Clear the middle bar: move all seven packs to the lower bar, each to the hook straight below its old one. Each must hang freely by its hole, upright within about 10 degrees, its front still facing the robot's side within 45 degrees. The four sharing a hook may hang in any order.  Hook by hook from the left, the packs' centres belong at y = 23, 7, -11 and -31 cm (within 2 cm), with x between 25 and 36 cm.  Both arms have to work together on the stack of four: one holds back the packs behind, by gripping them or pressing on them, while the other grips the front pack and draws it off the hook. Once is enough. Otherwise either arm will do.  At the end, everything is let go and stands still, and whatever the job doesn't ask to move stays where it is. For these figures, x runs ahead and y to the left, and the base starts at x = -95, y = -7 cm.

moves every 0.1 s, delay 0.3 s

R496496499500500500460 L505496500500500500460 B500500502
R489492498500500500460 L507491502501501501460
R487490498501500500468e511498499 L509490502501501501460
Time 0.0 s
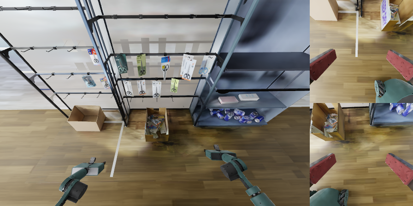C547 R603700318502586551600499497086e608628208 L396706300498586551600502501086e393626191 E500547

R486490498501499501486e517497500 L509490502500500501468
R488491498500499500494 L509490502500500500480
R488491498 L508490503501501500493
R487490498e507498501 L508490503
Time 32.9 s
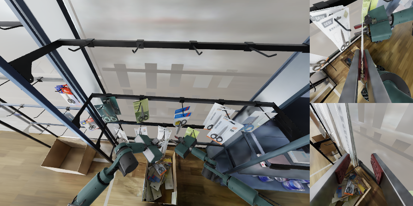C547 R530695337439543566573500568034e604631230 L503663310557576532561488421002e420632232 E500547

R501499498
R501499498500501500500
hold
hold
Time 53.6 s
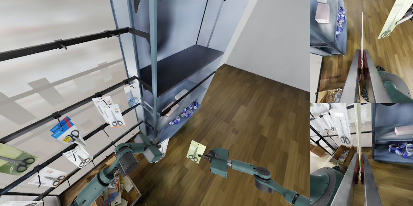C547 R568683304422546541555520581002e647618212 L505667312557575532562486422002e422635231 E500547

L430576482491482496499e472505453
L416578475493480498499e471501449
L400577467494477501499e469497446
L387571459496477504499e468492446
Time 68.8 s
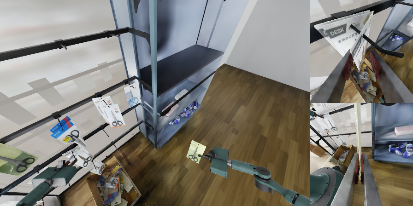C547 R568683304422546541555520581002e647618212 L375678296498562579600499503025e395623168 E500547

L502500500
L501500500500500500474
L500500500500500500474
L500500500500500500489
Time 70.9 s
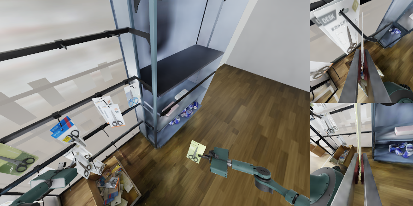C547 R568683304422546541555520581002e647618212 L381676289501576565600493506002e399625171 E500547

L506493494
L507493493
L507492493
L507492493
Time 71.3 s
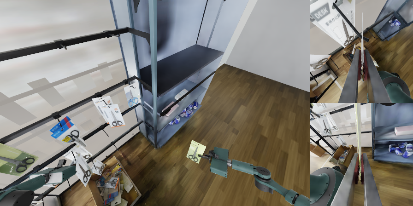C547 R568683304422546541555520581002e647618212 L383673287507585552599488506002e393629179 E500547

L507492492
L507493492
L507493492
L507493492
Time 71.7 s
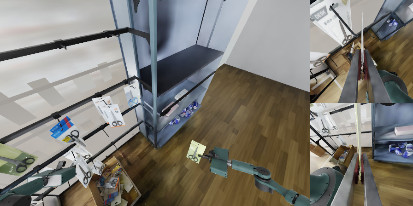C547 R568683304422546541555520581002e647618212 L386670285507585552599488506002e396629177 E500547

L508493491
L508493492
L507494492
L504496495
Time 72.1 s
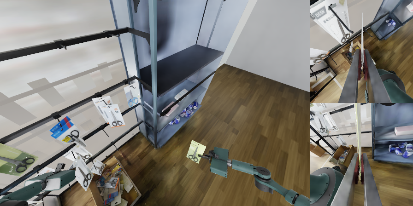C547 R568683304422546541555520581002e647618212 L389667282507585552599488506002e399628175 E500547

L501499498
hold
hold
L501502502e501501502
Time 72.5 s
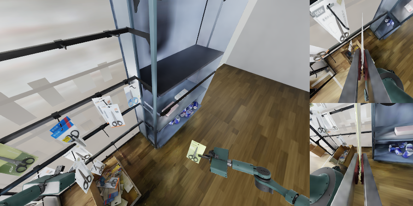C547 R568683304422546541555520581002e647618212 L391665279507585552599488506002e403627173 E500547

L503509506e498501502
L506518511501502500499e494502503
L509527515501504501499e491502503
L511536516501505501499e489503505
L511542516501505500499e487502505
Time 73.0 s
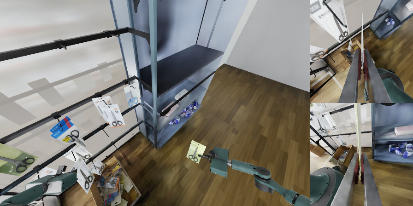C547 R568683304422546541555520581002e647618212 L393668280507585552599488506002e402627173 E500547

L510547514501504500499e485503506
L508552512502504500499e484502507
L505555506502504500499e484502507
L501556501501503499499e483502508
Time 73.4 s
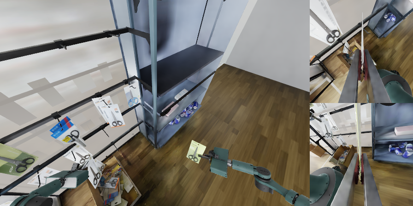C547 R568683304422546541555520581002e647618212 L397684286510584553599489499002e397628175 E500547

L496555497500503499499e483502509
L491551493e484501508
L488545490501500500499e485500507
L485540488e487500506
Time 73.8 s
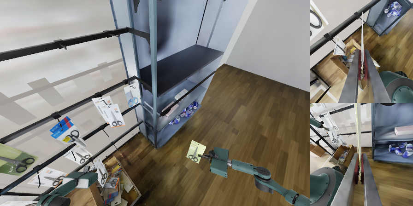C547 R568683304422546541555520581002e647618212 L399705288513583553599488494002e391628177 E500547

L483535488e488500506
L484527489501499501499e490500505
L487518492e493500503
L492510495e496500502
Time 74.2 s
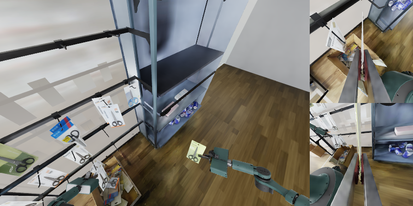C547 R568683304422546541555520581002e647618212 L394728283515583554599488492002e385629181 E500547

L497503499e498500501
hold
hold
hold
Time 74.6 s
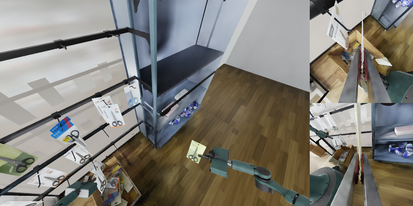C547 R568683304422546541555520581002e647618212 L390734279513583555599489493002e382629182 E500547

hold
L496504503
L494507506
L493507508
L496504506
L496504505499500500499
L496505505
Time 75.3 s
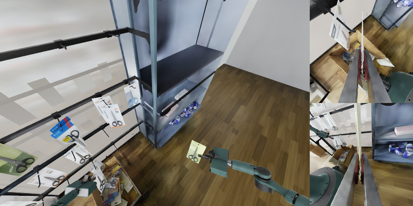C547 R568683304422546541555520581002e647618212 L387736281513583555599489493002e381630184 E500547

L496505506
L496504505
L496504504
L497504504
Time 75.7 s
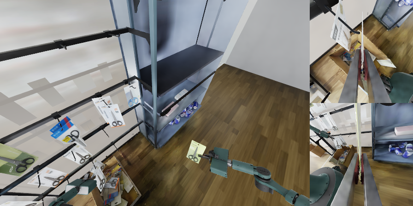C547 R568683304422546541555520581002e647618212 L386738283513583554599489493002e379630188 E500547

L497504504
L497503503
L498503503
L498503503
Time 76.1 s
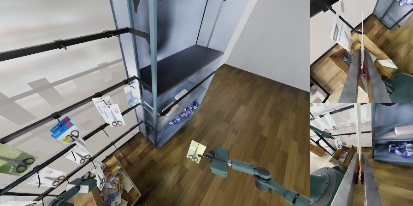C547 R568683304422546541555520581002e647618212 L385740284513583554599489493002e378631190 E500547

L498502503
L498502502
L499502502
L499501502
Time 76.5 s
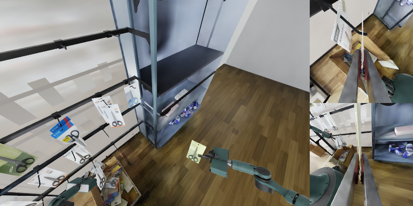C547 R568683304422546541555520581002e647618212 L384742286513583554599489493002e377631193 E500547

L499501501
L499501501
L499501502
L499501502
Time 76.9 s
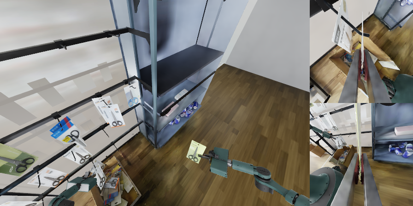C547 R568683304422546541555520581002e647618212 L383743286513583554599489493002e376632194 E500547

L499501501
L499502502
L498502502
L498501502
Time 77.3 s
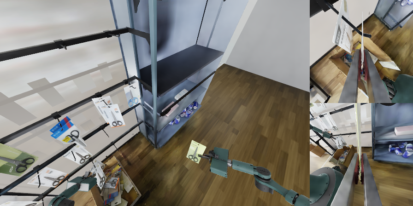C547 R568683304422546541555520581002e647618212 L383743287513583554599489493002e376632195 E500547

L499501501
L499501502
hold
hold
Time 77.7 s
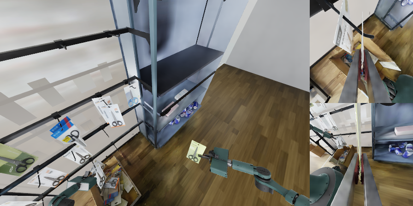C547 R568683304422546541555520581002e647618212 L382744288513583554599489493002e375632196 E500547

hold
hold
hold
L497502503502501501499
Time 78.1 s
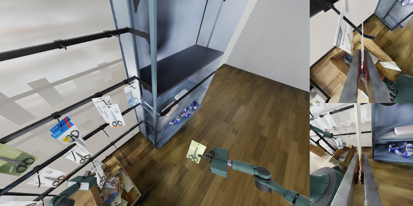C547 R568683304422546541555520581002e647618212 L382744288513583554599489493002e375632197 E500547

L494503507503503502499
L492503509506504502499
L491502509509505503499
L491502509509505503499
L491503509509505502499
L492503509509505503499
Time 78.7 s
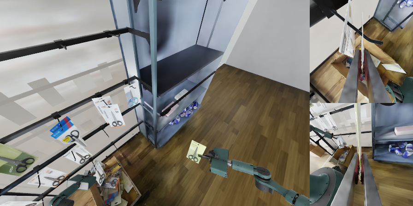C547 R568683304422546541555520581002e647618212 L379745291514579559599492488002e373632200 E500547

L491503509509505503499
L495501505505503501514
L499500502501501500512
hold
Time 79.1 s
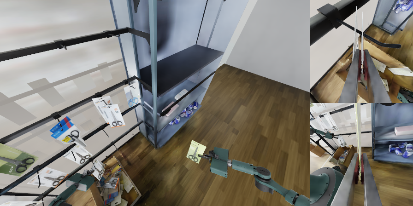C547 R568683304422546541555520581002e647618212 L376746295515571569598498480002e372632205 E500547

hold
hold
hold
L498497495
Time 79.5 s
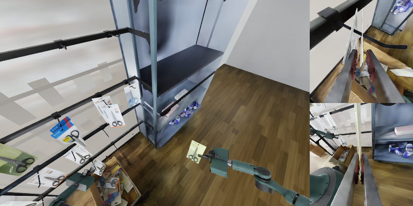C547 R568683304422546541555520581002e647618212 L375747296516569570598499478014e371633208 E500547

L498494490
L497493488
L497494487
L498493487500500500508
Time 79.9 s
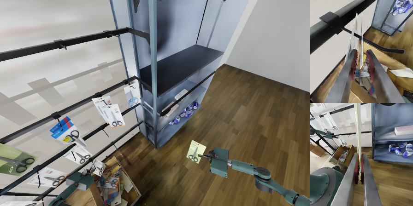C547 R568683304422546541555520581002e647618212 L375745296517569571598499478014e371632207 E500547

L499492487500500500508
L503493488
L506493490
L506492491
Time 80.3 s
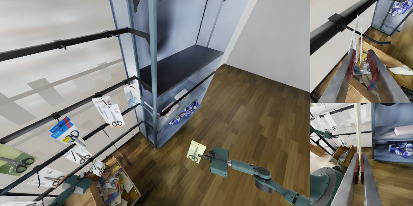C547 R568683304422546541555520581002e647618212 L374742291517569571598499478020e369631200 E500547

L507492491
L508493490
L508492491
L507492491
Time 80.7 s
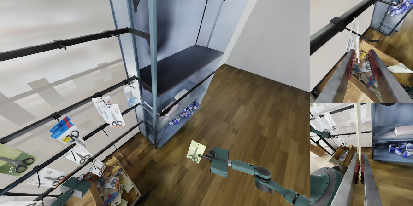C547 R568683304422546541555520581002e647618212 L376738287516569571598499478021e370629193 E500547

L507493491
L508493490
L508493490
L505496494
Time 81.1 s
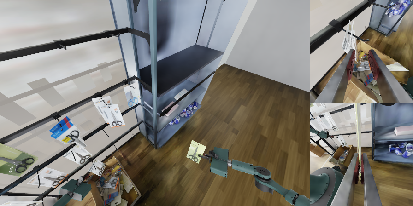C547 R568683304422546541555520581002e647618212 L379735284517569571598499478021e372628187 E500547

L501499498
hold
hold
L504497501501499500500e506500497
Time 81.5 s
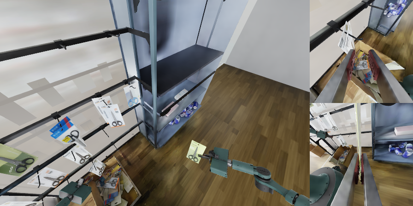C547 R568683304422546541555520581002e647618212 L382733281517569571598499478021e374626182 E500547

L514488502502498498500e513500490
L525477504503496496500e521498482
L528465504505495495500e529495475
L525454505506492494500e536492470
L515446504506490497500e542488468
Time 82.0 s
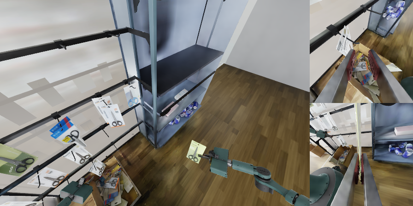C547 R568683304422546541555520581002e647618212 L386729282516567573598498480021e378626179 E500547

L502439502506488499500e545484468
L488438497506487501500e544480471
L476438492505485502500e546478474
L469442488503485502500e543478479
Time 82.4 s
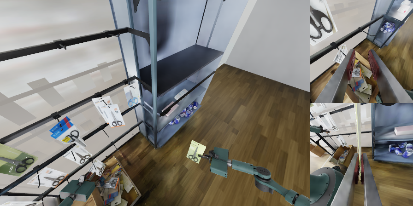C547 R568683304422546541555520581002e647618212 L394711285512560579599492491021e391623169 E500547

L468450486502487503500e535480484
L473462487502490503500e525484489
L483478490501494503500e515490494
L494492496e506496498
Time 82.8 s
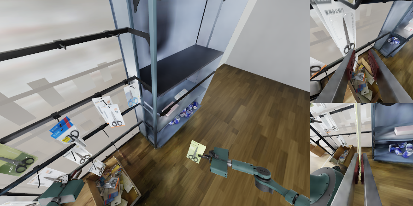C547 R568683304422546541555520581002e647618212 L384681282491553584599496512021e410614157 E500547

L499499499
hold
hold
hold
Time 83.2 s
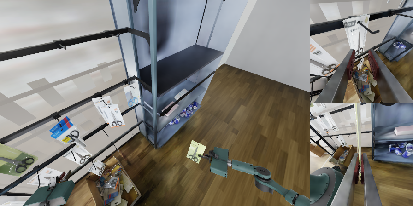C547 R568683304422546541555520581002e647618212 L377673279483551584598499520021e417610155 E500547

L497502505499500499500e496505504
L490505516496501498500e484516513
L481506529494501498500e470527523
L475502537494500499500e464531531
L474497535495500500500e466527532
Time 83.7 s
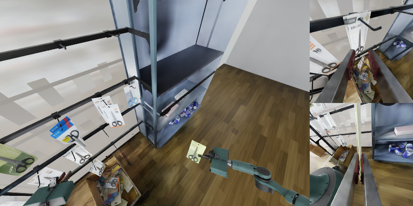C547 R568683304422546541555520581002e647618212 L376675280484554582598499520021e414612156 E500547

L481495524497500501500e477517523
L492497510e491507510
L498499502
hold
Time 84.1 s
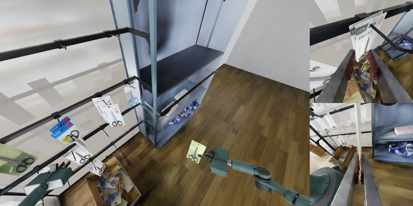C547 R568683304422546541555520581002e647618212 L367675293485561578598499520021e403622167 E500547

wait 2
L499502503500503500500
L499504506499506500500
L499504507499507500500
L499503507500508500500
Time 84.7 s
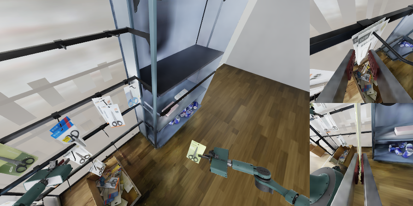C547 R568683304422546541555520581002e647618212 L366675295485561578598499519021e399624169 E500547

L499503508500508500500
L499504508500508500500
L500502505500505500500
hold
